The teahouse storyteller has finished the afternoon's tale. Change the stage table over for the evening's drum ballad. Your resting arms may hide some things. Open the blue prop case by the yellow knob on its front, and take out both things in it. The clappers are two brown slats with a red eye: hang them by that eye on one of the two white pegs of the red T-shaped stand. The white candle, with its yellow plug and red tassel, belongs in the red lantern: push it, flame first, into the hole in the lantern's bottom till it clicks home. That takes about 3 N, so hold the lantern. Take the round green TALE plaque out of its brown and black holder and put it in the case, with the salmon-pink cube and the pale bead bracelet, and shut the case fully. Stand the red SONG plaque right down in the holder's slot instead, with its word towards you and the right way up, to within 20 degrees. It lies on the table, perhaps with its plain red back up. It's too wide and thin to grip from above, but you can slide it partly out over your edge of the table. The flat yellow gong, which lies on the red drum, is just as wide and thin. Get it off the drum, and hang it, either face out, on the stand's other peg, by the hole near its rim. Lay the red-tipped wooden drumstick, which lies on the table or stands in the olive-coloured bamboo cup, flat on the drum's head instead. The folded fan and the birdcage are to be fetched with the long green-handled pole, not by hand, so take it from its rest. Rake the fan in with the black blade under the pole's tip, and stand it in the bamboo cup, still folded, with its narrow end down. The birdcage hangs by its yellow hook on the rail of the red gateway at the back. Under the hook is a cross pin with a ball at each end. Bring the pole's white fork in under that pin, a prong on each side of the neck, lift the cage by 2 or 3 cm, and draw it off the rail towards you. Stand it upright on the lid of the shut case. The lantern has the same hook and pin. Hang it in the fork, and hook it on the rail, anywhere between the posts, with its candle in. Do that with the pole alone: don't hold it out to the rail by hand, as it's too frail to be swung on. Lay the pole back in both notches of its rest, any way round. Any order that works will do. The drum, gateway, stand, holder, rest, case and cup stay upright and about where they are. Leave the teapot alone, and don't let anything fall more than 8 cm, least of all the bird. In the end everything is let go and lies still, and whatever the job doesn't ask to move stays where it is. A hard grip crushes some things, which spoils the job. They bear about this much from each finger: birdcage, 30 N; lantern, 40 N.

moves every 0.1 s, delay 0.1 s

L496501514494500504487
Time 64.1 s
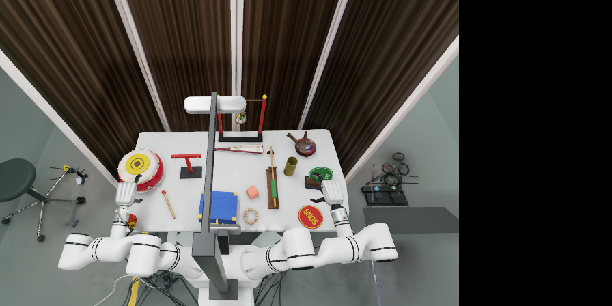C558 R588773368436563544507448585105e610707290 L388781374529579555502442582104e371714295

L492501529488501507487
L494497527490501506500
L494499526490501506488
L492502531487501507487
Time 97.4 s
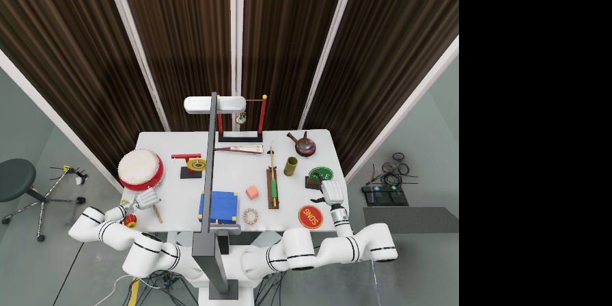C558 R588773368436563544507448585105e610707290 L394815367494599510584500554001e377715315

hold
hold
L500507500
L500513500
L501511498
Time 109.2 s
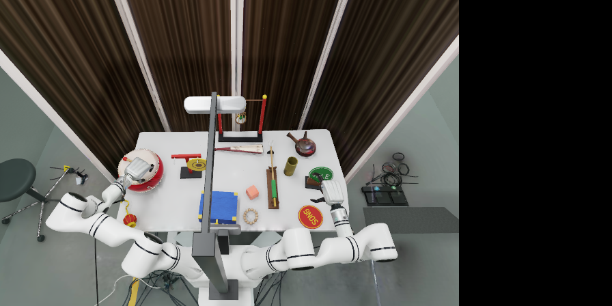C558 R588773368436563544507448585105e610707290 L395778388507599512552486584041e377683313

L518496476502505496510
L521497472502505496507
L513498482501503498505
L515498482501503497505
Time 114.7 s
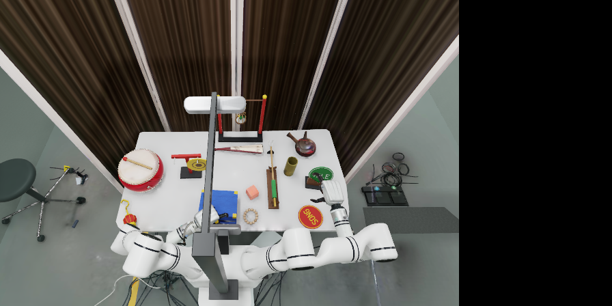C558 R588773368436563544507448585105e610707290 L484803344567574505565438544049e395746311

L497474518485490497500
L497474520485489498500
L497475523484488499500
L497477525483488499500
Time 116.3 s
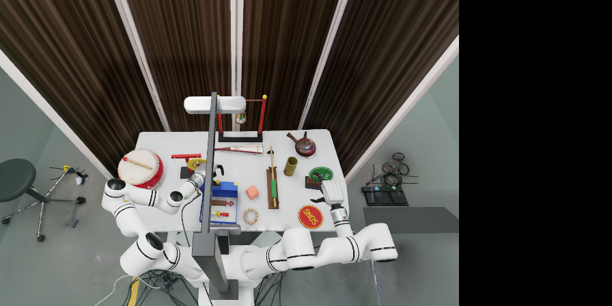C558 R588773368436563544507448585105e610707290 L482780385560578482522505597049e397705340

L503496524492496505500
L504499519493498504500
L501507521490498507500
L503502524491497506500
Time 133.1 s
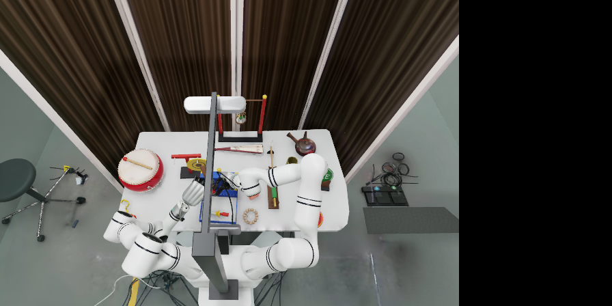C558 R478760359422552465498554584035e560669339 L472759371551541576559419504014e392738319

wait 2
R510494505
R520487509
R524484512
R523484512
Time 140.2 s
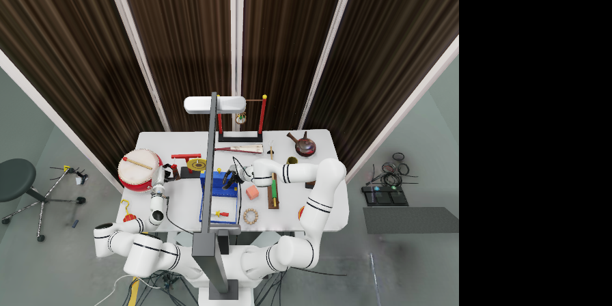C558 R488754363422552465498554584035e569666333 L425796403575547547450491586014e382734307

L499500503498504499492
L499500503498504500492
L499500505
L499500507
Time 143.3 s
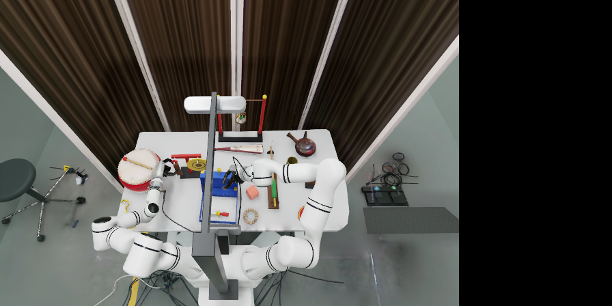C558 R488754363422552465498554584036e569666333 L421792408578547542455494589027e380727310

L485465485
L501465486495502502500
L512466488491505506500
L528464490488507507505
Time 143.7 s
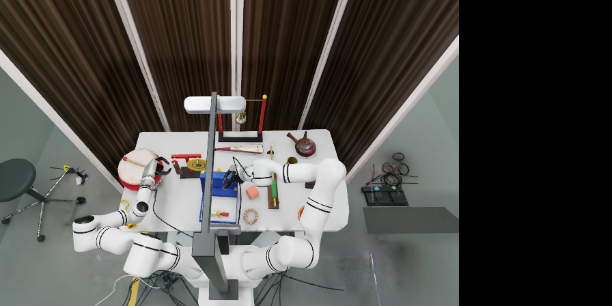C558 R488754363422552465498554584036e569666333 L421777402577553535459498591027e375709311

L535464490486508508505
L541466489486509508505
L543468488486508508500
L540479486487508507500
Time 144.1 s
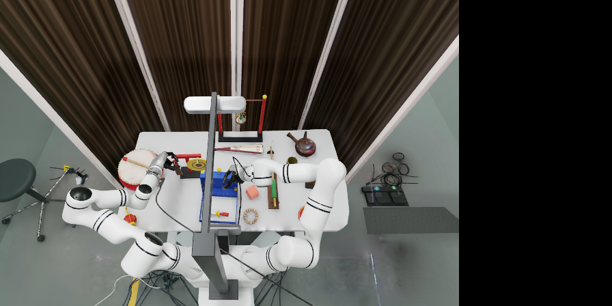C558 R488754363422552465498554584036e569666333 L438764397572568513470513594029e383682322

L534487485489507506500
L526493485490505505500
L526498483491507505500
L526504480490508505500
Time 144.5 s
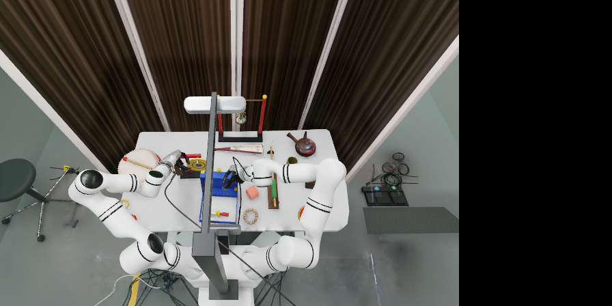C558 R488754363422552465498554584036e569666333 L450761390566575495478525594029e395668328

L523506481491507504500
L519510481492507504500
L518517477492507504500
L519519475491507504500
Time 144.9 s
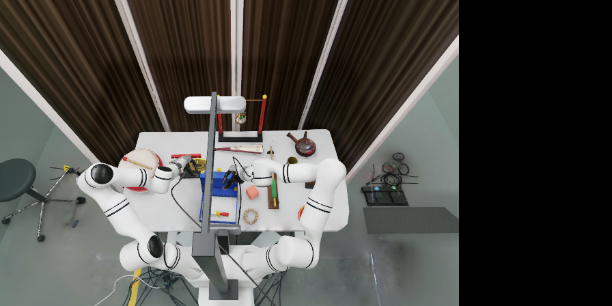C558 R488754363422552465498554584036e569666333 L459765382560577479487535593029e403665332

L511512484495505503500
L510514486495504503500
L511522481493507505500
L515525477491508505500
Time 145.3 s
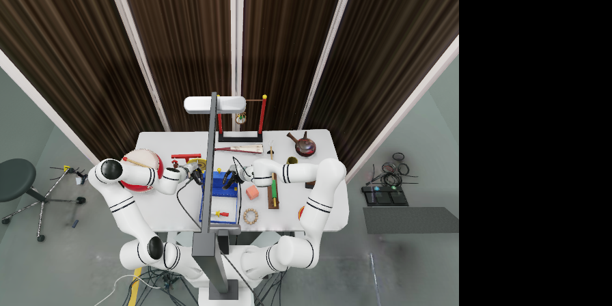C558 R488754363422552465498554584036e569666333 L464773374552578466493543590029e408667336

L508515486494505503500
L508517488495504503500
L509525485495505504500
L511527481494506504500
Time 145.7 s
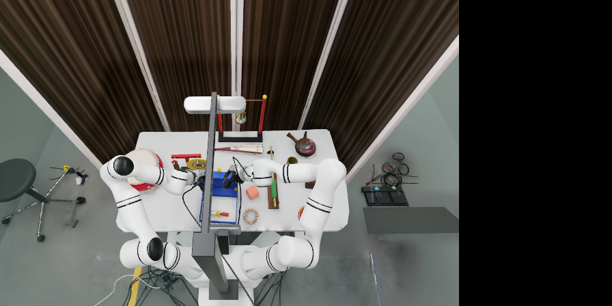C558 R488754363422552465498554584036e569666333 L468781368545578456497551586029e414673342

L507529487499503503500
L506533490503501501500
L503536488504502502500
L501523492503501502500e510523508
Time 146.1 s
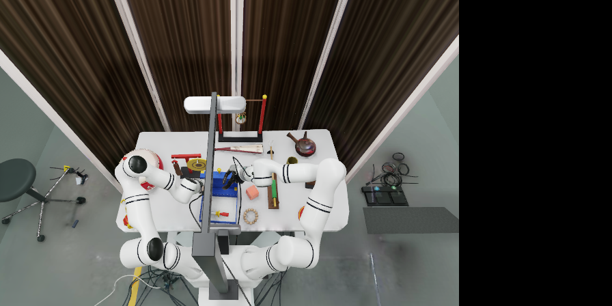C558 R488754363422552465498554584036e569666333 L471794363542580457498549587029e419683347

L500524495503501502500
L499529499504501502500
L498531496503501501500
L498525499503500501500
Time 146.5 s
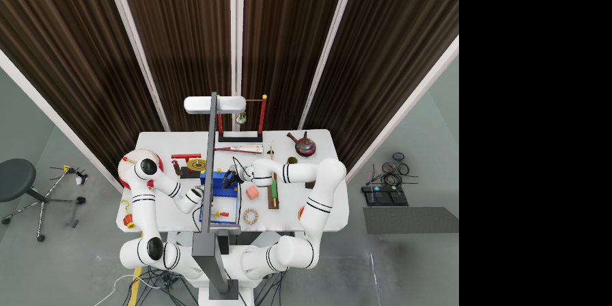C558 R488754363422552465498554584036e569666333 L471804362541582460498544590029e423694350

L499515499
L501511498
L501512497501500500500
L501513496
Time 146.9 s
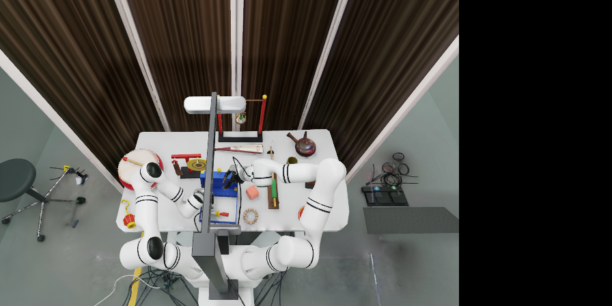C558 R488754363422552465498554584036e569666333 L472810362540583462498542591029e424701350

L501510497
L501508498
L501508498501500501500
L500508497
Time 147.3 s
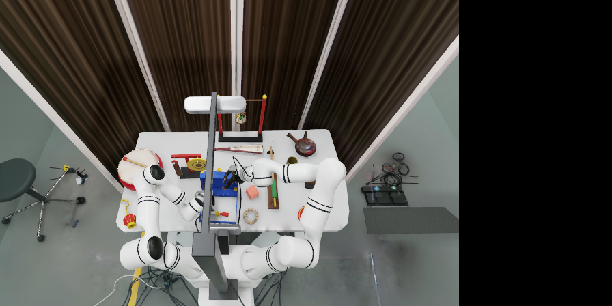C558 R488754363422552465498554584036e569666333 L473813361540584463497542591029e426706350

L501508497
L501506499
L499503499
L498501500
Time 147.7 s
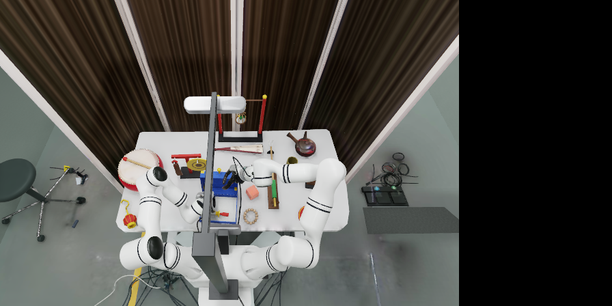C558 R488754363422552465498554584036e569666333 L473815360539584463498541591029e427709350

L499501500
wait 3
L502507496
L504514493
L506516492
L507515493
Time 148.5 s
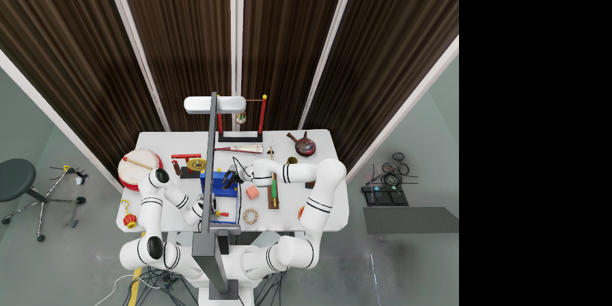C558 R488754363422552465498554584036e569666333 L474820358539584463497542591029e429712350

L504509496500500500466
L501503499500500500466
L500500502501499500485
L500500501500499500485
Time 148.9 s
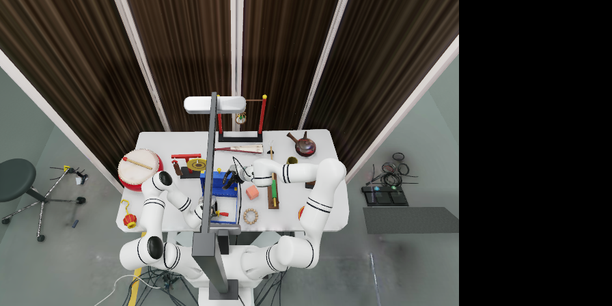C558 R488754363422552465498554584036e569666333 L475822357539584463497541591020e430715349

L500500500500500500485
L500488503
L500477505
L501471509
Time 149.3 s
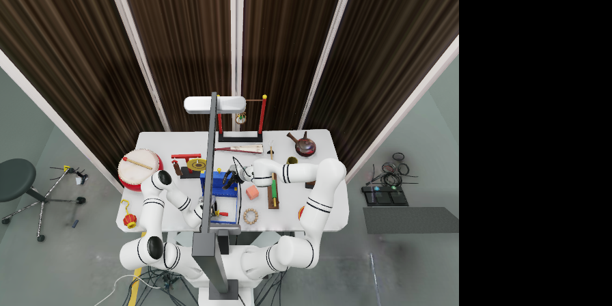C558 R488754363422552465498554584036e569666333 L475818358539584463497542591020e429712350

L501472508
L501483506
L502494503
hold
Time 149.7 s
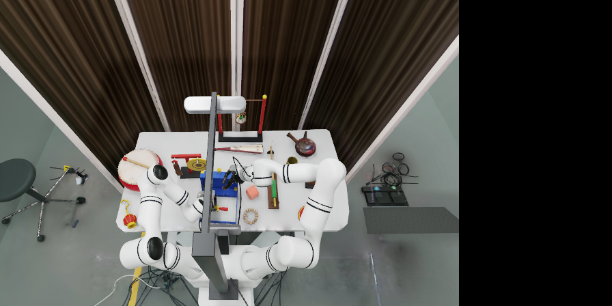C558 R488754363422552465498554584036e569666333 L475811360539584463497541591020e428705351

hold
hold
hold
hold
hold
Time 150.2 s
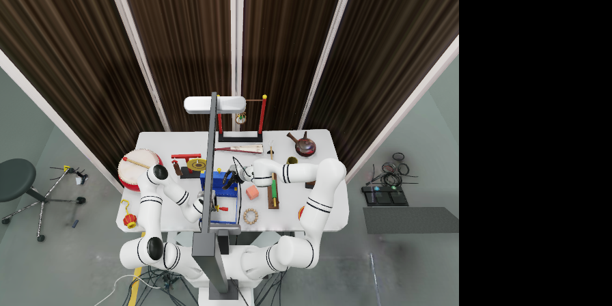C558 R488754363422552465498554584036e570666333 L476811360539584463497541591020e429705351

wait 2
R514504504501500498500
R528507509502500496500
R535509513503501494500
R523506509502501496500
R523505509502500497500
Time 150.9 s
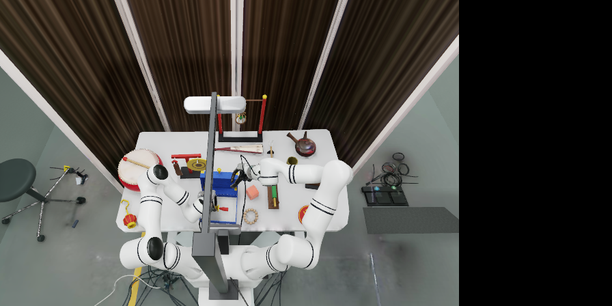C558 R499757367425558466502552586036e574666330 L476811360539584463497541591020e429705351

R529507511502499496500
R536509513502501494500
R523505509502501497500
R523505509502501497500
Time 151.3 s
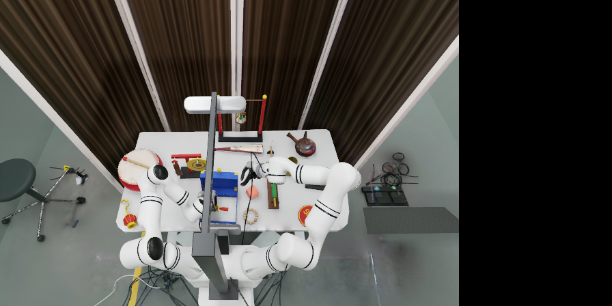C558 R510759371429563468504549587036e579666328 L476811360539584463497541591021e429705351

R529507510503500495500
R535509512503501494500
R523506508502500496500
R524506509502500497500
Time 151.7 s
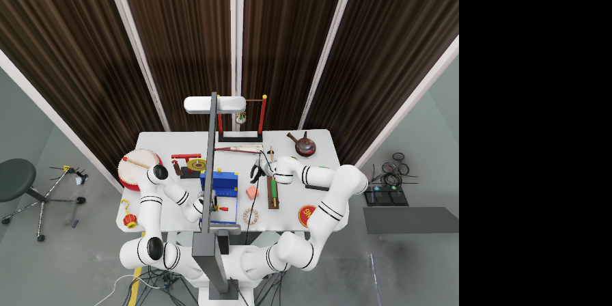C558 R521762375434568470507546589036e582667325 L476811360539584463497541591021e429705351

R529507511502500496500
R536509513502501494500
R523505508502501496500
R523505508502501497496
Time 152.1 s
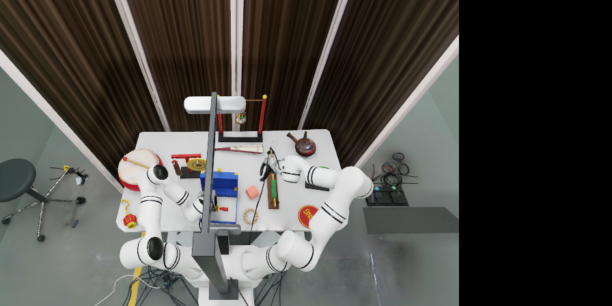C558 R531765379438573472509543590036e585668323 L476811360539584463497541591021e429705351

R529507510503500496500
R536509513503501495500
R524506508502500496500
R524506508502500496500
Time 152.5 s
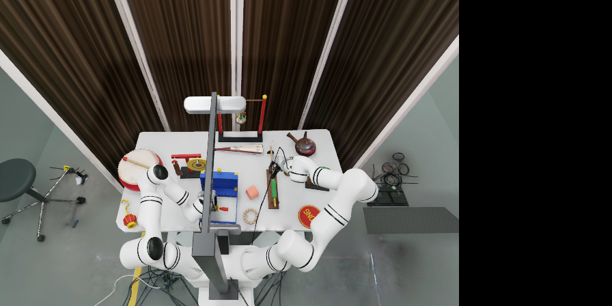C558 R542768383443578474511539591036e588669321 L476811360539584463497541591021e429705351

R529507510502500495500
R536509511502501494500
R522506507502500497500
R522506507502500497500
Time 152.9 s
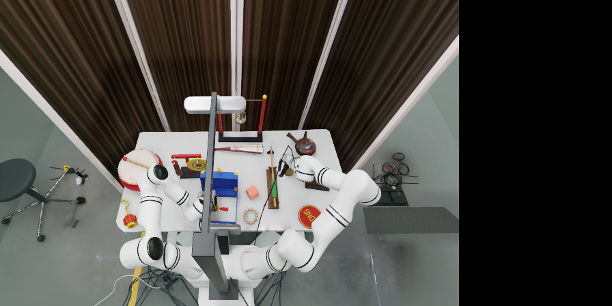C558 R554770387448582477513535593036e590670320 L476811360539584463497541591021e429705351

R529508510502500496500
R536510511502500494500
R523507506501500496500
R521507507502500497500
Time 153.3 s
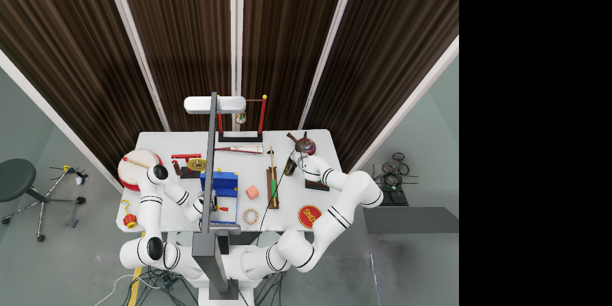C558 R565773390453586479515532594036e592673319 L476811360539584463497541591021e429705351

R528508510503500496500
R535509510502500494500
R523507506501500496500
R521507507502500497500
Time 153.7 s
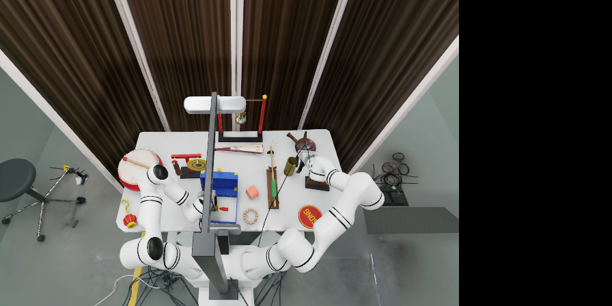C558 R576776394459589482517527595036e594675319 L476811360539584463497541591021e429705351

R528508509502500496500
R534509511502500495500
R522507507501500496500
R522507506501500496500
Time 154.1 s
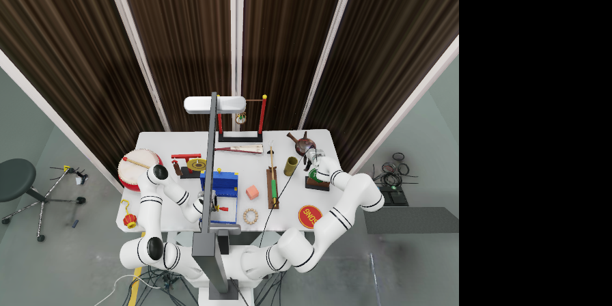C558 R587778398464592484518523595036e595679320 L476811360539584463497541591021e429705351

R528508509502499495500
R535510510503500494500
R522508506502500497500
R521507506501500497500
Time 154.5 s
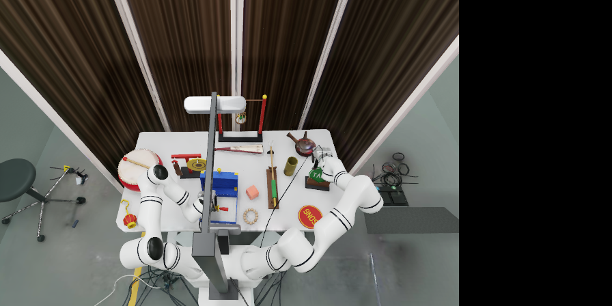C558 R598781402470595487519519596036e597684320 L476811360539584463497541591021e429705351

R524507509502499496500
R526508507502500496500
R520507506501500497500
R513504505
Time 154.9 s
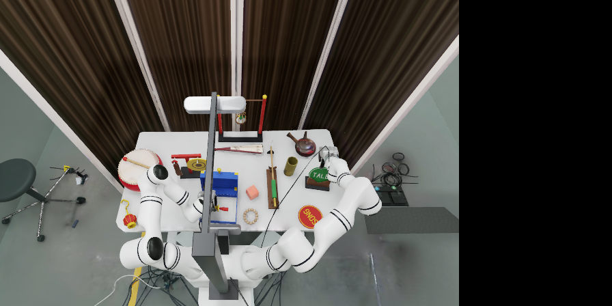C558 R607784406475596490520515597036e598688320 L476811360539584463497541591021e429705351

R508507502501499498500
R504510502
R504511500
R504507501
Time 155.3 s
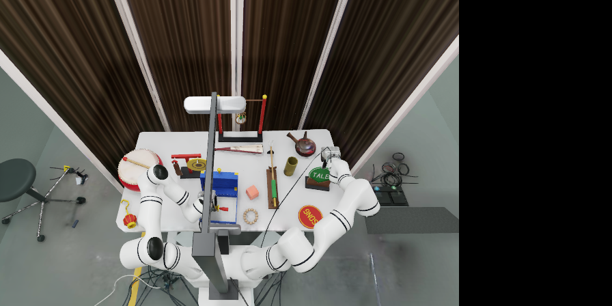C558 R610787406477597490519514597036e599692321 L476811360539584463497541591021e429705351

R503506501501500499500
R504507501
R504508500
R503506501
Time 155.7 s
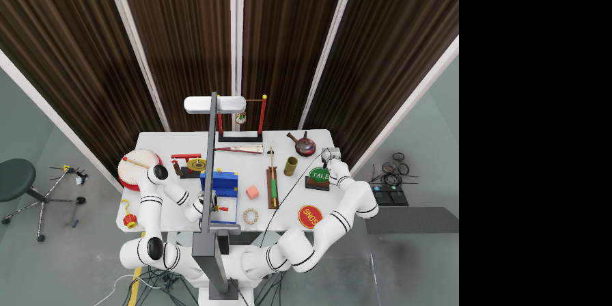C558 R612790407478597491520513597036e599695320 L476811360539584463497541591021e429705351

R501503501
hold
hold
hold
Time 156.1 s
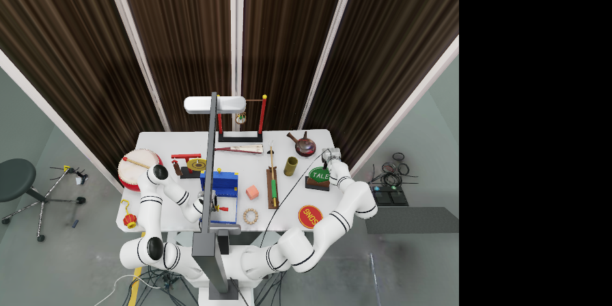C558 R612790407478597491520513597036e599697321 L476811360539584463497541591021e429705351

R498507499
R497515498
R496519497
R497518498
R498510499500501499465
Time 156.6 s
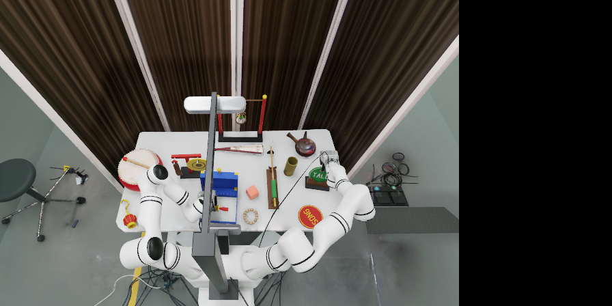C558 R610797406478597491519513597036e600701320 L476811360539584463497541591021e429705351

R499503499500501499465
hold
hold
hold
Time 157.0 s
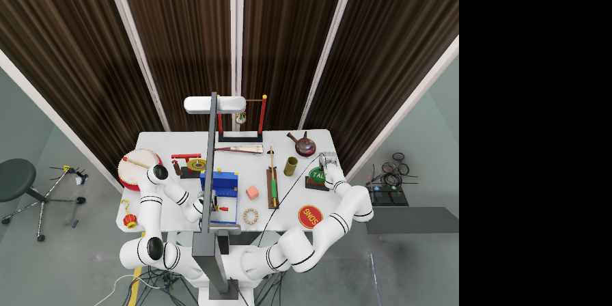C558 R610798406479597491520513597004e599701321 L476811360539584463497541591021e429705351

hold
R501485505
R502471509
R503462512
R502463511
R501478507
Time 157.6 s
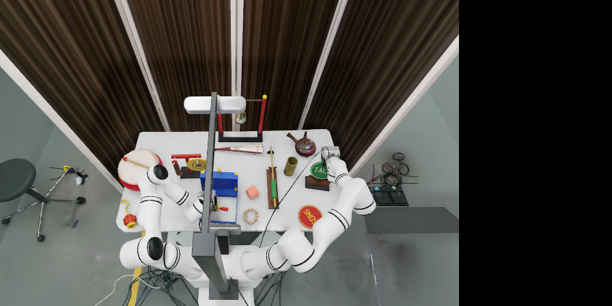C558 R611785410479597491521513597004e597693323 L476811360539584463497541591021e429705351

R501492503
hold
hold
hold
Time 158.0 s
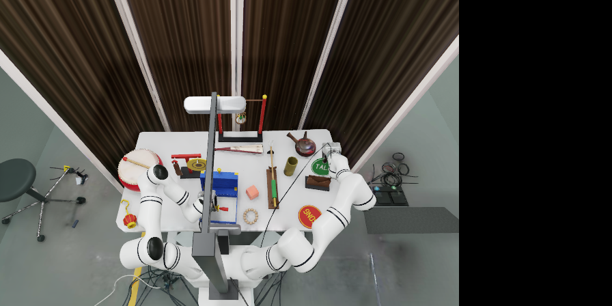C558 R611783410479597491520513597004e596688323 L476811360539584463497541591021e426705350

hold
R492495489499502501500 L485500502502499497490
R483490479499504502500 L470501504504498494490
R480487475499505502500 L459503505504497494490
R490491484499503501500 L474502503503498496490
R488491484500503501500 L475502499502499497490
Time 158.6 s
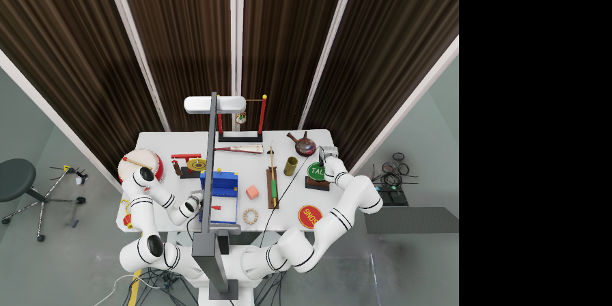C558 R604780402475596490525516596004e597682319 L464811361547583469497537593021e412706347

R481490478499505502500 L470501496502500497490
R477489476499504501500 L460503496502499498490
R487491486500503501500 L475502497
R484494487499502501500 L475503493
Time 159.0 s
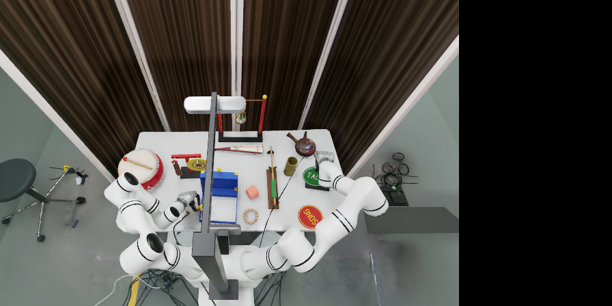C558 R596776394472596491529518594004e597678317 L452812360550582471498534594021e400706341

R477496483499505501500 L472503489
R469495482499504502500 L463504487500499499490
R481496489 L476502491
R481497490499505502500 L477503489499500501490
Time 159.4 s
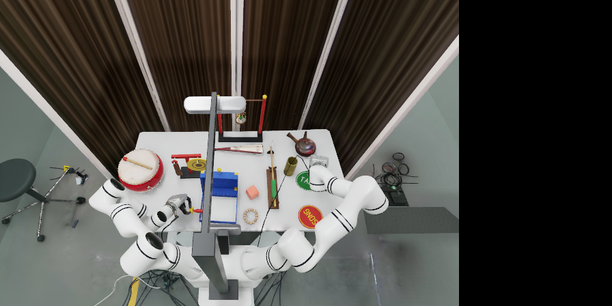C558 R587775387470595491534520592004e595675317 L441813356551581472499534594021e390705335

R473499487498509504500 L473503485498501501490
R465500485498509505500 L466504481
R477500490498506503500 L477503487499501501490
R477501491498505502500 L479503485497501501490
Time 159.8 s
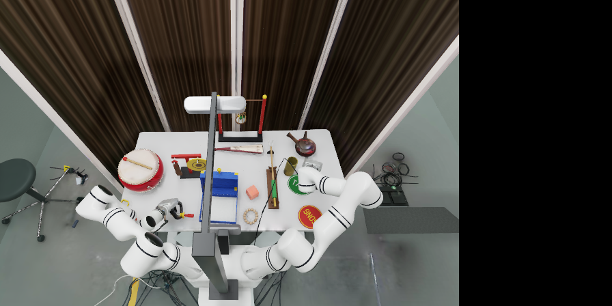C558 R576775382463593492544525587004e591675321 L431814351550581470499535593021e383702328

R471501490498507503500 L475502481496501501490
R463503487497507504500 L468504477496501502490
R476502492498505503500 L480503485497501501490
R476503492498504503500 L492502493
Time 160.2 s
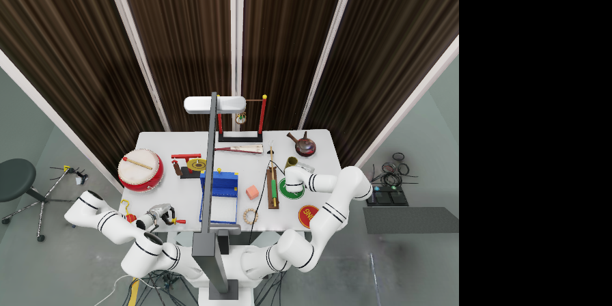C558 R565776378459591493551529581004e586676328 L421815344548580465500540592021e379699323

R471503490498507503500
R463504488498507504500
R476503492498504502500
R477503492498504502500
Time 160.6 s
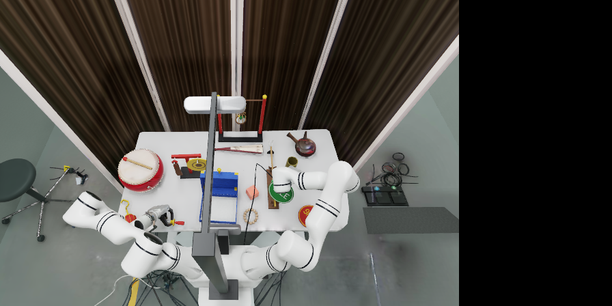C558 R554777374454589495557534575004e580679334 L421815343548580464501540592021e379699322

R471503491498507503500
R463504488497506504500
R476503492499504502500
R476503491499504502500
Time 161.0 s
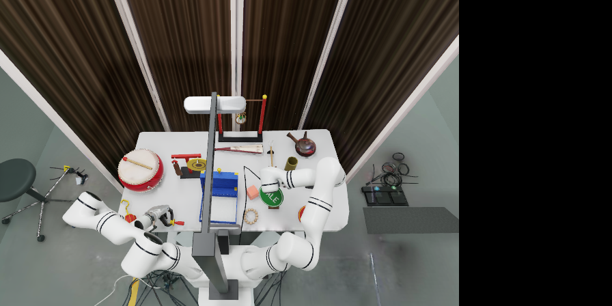C558 R543778371450587498562537569004e572682340 L421815343548580464501540592021e379699322

R471503489498507503500
R464504488497507504500
R477503492498504502500
R476503491498504503500
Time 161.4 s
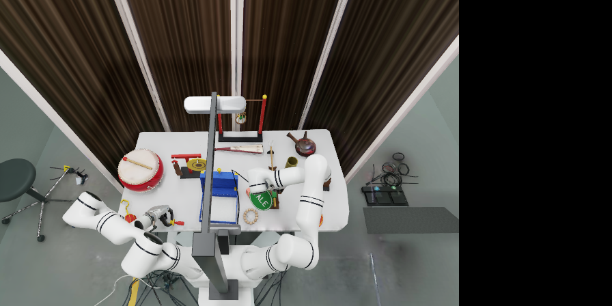C558 R532779367446584501566542562004e564685344 L421815343548580464501540591021e379699322

R471503490498507504500
R464504488497507504500
R477503492498504502500
R476504492498505503500
